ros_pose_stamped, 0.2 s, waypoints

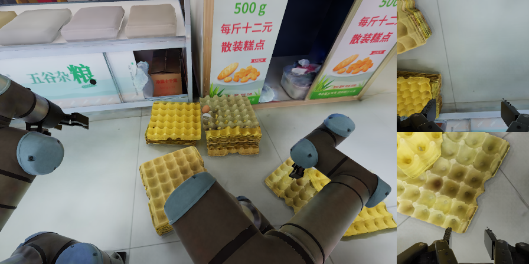R 289 -467 207, 9 4 -100, -82 57 -5, 48. L 379 360 428, 47 -1 -88, 0 100 -1, 87. Camera -110 -49 920, 67 -3 -74, -5 -100 0
right_pose: {position: {x: 0.2894, y: -0.4674, z: 0.2072}, orientation: {x: -0.462, y: 0.886, z: -0.004, w: 0.046}}
right_gripper: {position: 0.0477}
left_pose: {position: {x: 0.3790, y: 0.3602, z: 0.4282}, orientation: {x: -0.001, y: 0.970, z: -0.006, w: 0.242}}
left_gripper: {position: 0.0872}

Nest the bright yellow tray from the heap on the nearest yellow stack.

right_pose: {position: {x: 0.2746, y: -0.5414, z: 0.2009}, orientation: {x: -0.451, y: 0.891, z: -0.008, w: 0.054}}
right_gripper: {position: 0.0481}
left_gripper: {position: 0.0873}
